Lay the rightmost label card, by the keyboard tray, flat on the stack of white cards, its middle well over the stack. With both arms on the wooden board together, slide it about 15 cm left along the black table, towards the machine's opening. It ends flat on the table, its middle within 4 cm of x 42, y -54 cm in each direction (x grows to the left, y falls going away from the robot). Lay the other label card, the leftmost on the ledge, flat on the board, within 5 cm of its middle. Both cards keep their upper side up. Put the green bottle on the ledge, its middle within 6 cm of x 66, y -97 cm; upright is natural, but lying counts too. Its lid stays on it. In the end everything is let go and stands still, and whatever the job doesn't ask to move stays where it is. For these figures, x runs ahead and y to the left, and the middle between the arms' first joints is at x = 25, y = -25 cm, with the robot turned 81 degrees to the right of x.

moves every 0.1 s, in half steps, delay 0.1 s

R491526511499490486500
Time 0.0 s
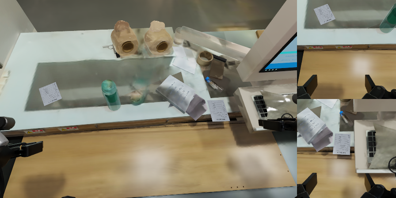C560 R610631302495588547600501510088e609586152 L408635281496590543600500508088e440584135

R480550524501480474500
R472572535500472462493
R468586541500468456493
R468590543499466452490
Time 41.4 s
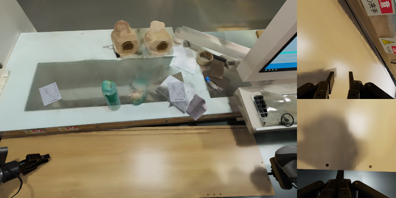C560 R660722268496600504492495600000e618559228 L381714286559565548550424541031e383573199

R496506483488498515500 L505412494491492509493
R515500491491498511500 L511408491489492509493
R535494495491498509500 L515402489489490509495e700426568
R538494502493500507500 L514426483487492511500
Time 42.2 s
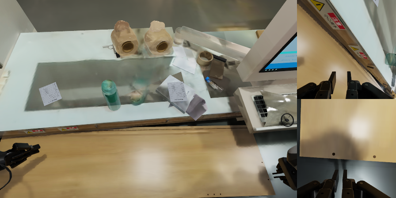C560 R665718266490600501491498600017e618559225 L381689292554567551547426547024e414560209

R528426483496498502540 L492460584487486515494
R520442484496498502540 L494482562489488509500
R513460487496498502540 L486498565493488505500
R509478489496498502537e490498475 L479508572495486506500
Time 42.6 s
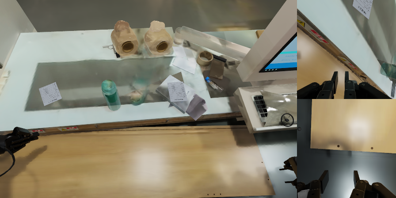C560 R668710265490600501491498600055e611557220 L381681304547573549549431554016e425559214

R505488490496498502528e502500480 L480512586496486504500e346516433
R503494492496498502518 L488506577500490498500
R500494498496500502508 L491500588505492494495
R500494500 L493502596507490493495
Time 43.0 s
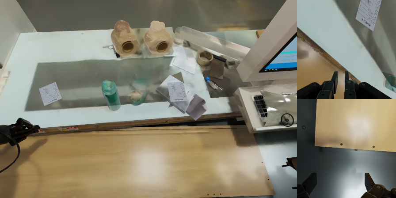C560 R669709264490600500490499599088e610557218 L377683313540578547550438560016e414560211

R502494502 L494508606505490494495
R504494502 L502510587502492496500
R504496502 L499512588500492498500
L493512592500492500500
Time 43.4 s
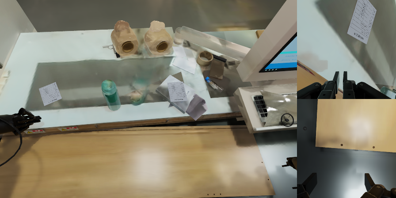C560 R669708264490599499490500600088e610557217 L375683325539577550546436562011e398565208

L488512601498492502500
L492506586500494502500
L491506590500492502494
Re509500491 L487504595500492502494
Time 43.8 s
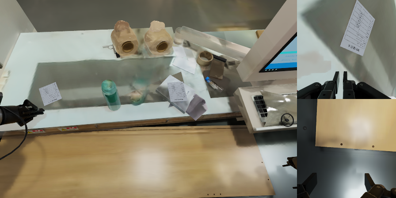C560 R669708264490599499490500600088e610557217 L374686336537578550544438565011e390570214

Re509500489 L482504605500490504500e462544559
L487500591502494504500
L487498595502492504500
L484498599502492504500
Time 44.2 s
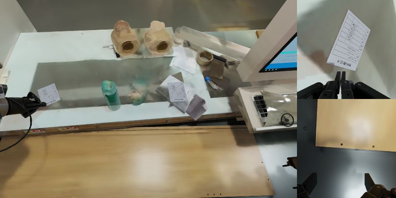C560 R669708264490599499490500600088e611557216 L372688347535580550542440568005e386576221

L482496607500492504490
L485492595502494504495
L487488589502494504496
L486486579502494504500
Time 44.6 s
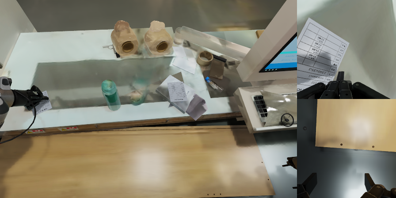C560 R669708264490599499490500600088e611557216 L370690358532581549540441570000e383581228

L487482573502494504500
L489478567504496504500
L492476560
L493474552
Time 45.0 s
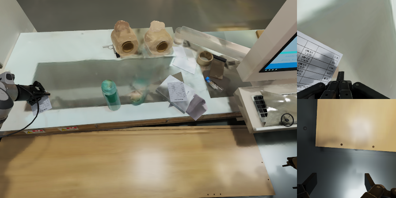C560 R669708264490599499490500600088e611557215 L369692365530582549539442572000e383585234

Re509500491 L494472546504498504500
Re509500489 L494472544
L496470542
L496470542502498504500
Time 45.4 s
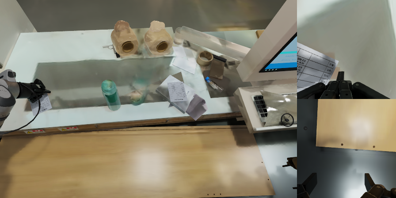C560 R669708264489599499490500600088e612557215 L368693369529582550538443572000e383587237

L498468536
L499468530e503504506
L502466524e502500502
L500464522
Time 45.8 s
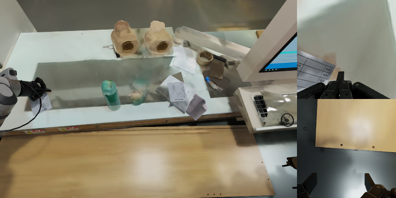C560 R669708264489599499490500600088e612557214 L367694371527583549538444573000e383589239

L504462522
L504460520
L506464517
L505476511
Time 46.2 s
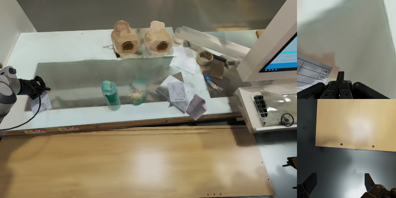C560 R670708264490599499490500600088e612557214 L367692373527582550538443573000e383589239

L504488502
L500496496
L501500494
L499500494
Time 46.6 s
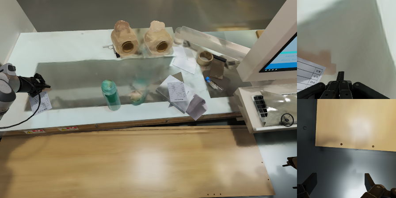C560 R670708264490599499490500600088e612557214 L367689375527582551539442572000e383589239

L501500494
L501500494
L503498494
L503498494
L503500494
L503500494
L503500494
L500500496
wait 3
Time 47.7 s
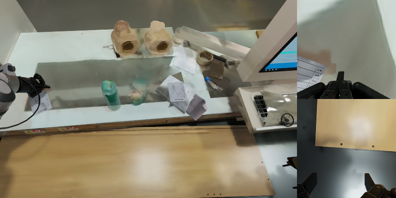C560 R670708264490599499490500600088e612557214 L368689374527582550539443572000e383588239

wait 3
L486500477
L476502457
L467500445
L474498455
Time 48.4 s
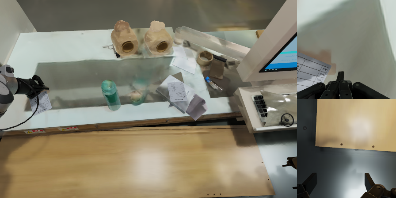C560 R669708264490599499490500600088e612557214 L366690371527582550538443573000e383588237

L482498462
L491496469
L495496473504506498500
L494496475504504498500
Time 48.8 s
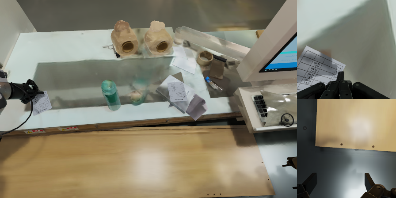C560 R669708264490599499490500600088e612557214 L361690365526583549538444574000e381586233

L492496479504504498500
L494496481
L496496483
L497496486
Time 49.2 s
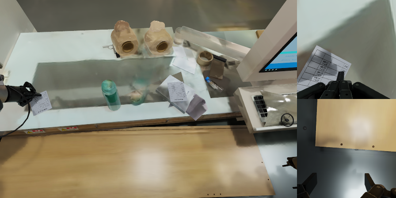C560 R669708264490599499490500600088e612557214 L359690361527583550537444574000e381585230

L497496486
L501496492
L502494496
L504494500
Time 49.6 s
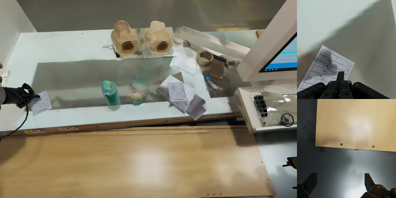C560 R669708264490599499490500600088e612557214 L358690359527583550537444574000e381584229

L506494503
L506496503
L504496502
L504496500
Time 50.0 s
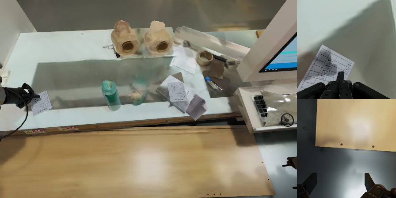C560 R669708264490599499490500600088e612557214 L359690359527583550538444573000e381584229

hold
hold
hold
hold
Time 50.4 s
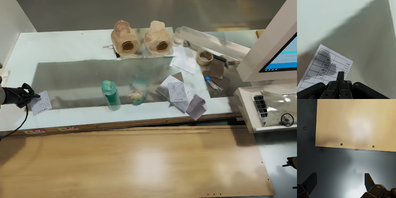C560 R669708264490599499490500600088e612557214 L359689359528582550539442572000e381584229

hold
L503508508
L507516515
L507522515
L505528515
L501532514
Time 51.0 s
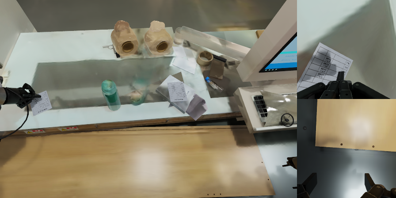C560 R669708264490599499490500600088e612557214 L360690359528582550539443572000e381584229

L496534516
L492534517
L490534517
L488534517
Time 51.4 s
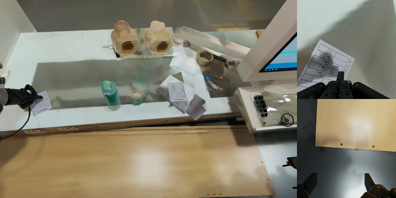C560 R669708264490599499490500600088e612557214 L361692359530582549538442572000e380584229

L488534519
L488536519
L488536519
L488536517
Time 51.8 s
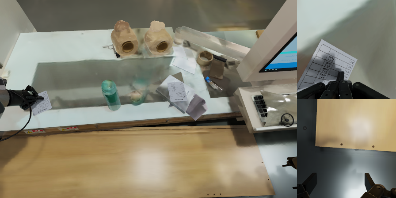C560 R669708264490599499490500600088e612557214 L361694359530582549538442572000e380585230

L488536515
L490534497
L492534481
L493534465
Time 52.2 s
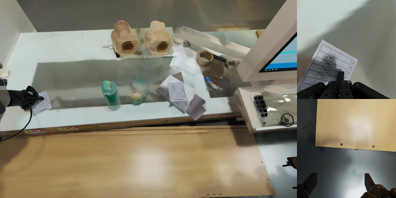C560 R669708264490599499490500600088e612557214 L361694359530581550538442572000e379586229

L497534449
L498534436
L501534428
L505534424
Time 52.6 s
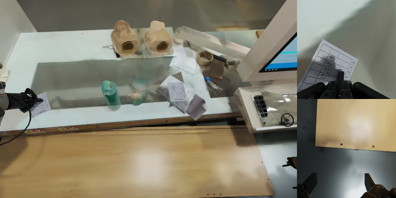C560 R669708264490599499490500600088e612557214 L361694355529581552538441571000e379584226

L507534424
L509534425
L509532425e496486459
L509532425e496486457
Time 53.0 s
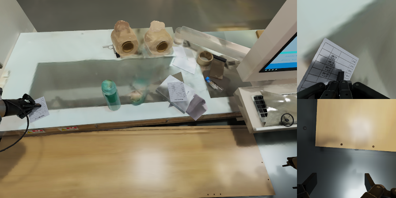C560 R669708264490599499490500600088e612557214 L361695347529581552538441571000e379581221

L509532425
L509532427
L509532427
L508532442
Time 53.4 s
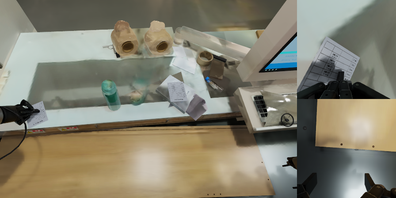C560 R669708264490599499490500600088e612557214 L362695339529581552538441571000e380578215

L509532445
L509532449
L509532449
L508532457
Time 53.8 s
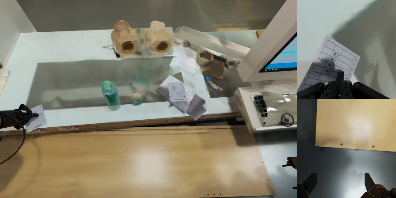C560 R669708264490599499490500600088e612557214 L362695334528581552539441571000e381576211

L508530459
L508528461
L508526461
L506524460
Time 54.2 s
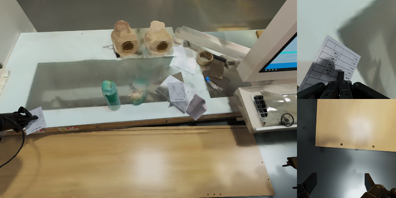C560 R669708264490599499490500600088e612557214 L363695330528581552539441571000e382575209

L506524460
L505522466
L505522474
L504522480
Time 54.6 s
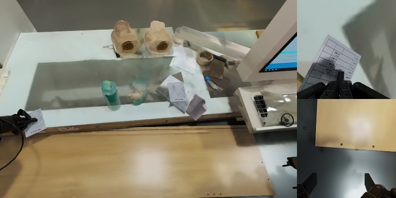C560 R669708264490599499490500600088e612557214 L363695327528581551539441571000e383574207

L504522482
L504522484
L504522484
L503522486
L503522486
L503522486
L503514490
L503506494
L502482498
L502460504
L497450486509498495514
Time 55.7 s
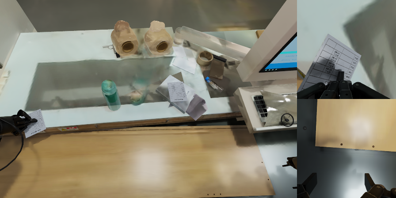C560 R669708264490599499490500600088e612557214 L364694327528581551539442571000e384573206

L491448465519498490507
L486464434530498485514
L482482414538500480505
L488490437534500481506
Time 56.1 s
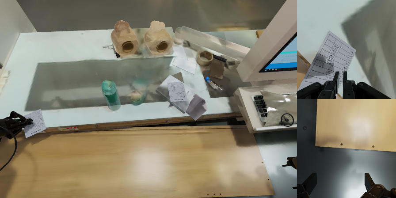C560 R669708264490599499490500600088e612557214 L363688320531577556536436568014e385571198

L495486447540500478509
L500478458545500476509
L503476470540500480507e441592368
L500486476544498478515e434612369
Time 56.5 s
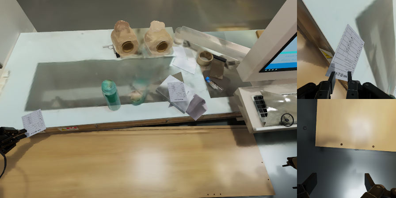C560 R669708264490599499490500600088e612557214 L361689307537566566531425558026e381576181

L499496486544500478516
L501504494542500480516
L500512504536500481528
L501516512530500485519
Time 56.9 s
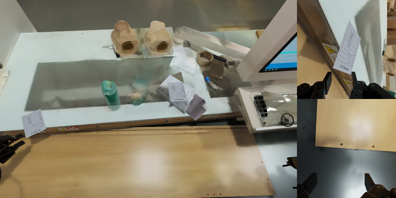C560 R669708264490599499490500600088e612557214 L360690301541552575524414546042e376587167

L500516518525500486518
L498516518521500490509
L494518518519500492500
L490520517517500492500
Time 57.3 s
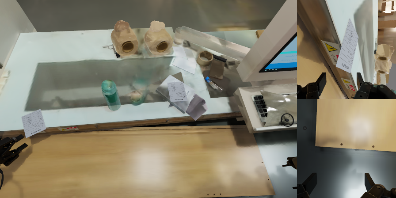C560 R669708264490599499490500600088e612557214 L362692301543542580519409537060e371596161

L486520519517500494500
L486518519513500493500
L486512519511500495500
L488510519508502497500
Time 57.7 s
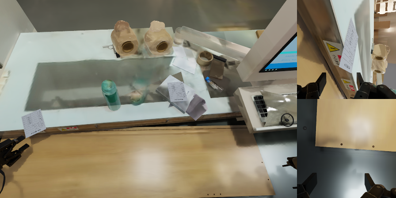C560 R669708264490599499490500600088e612557214 L362694301544537582517407533060e369601159

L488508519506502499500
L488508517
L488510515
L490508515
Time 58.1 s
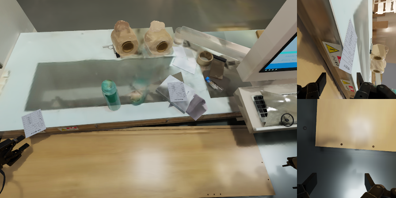C560 R669708264490599499490500600088e612557214 L361694302544536582517407531060e368603158

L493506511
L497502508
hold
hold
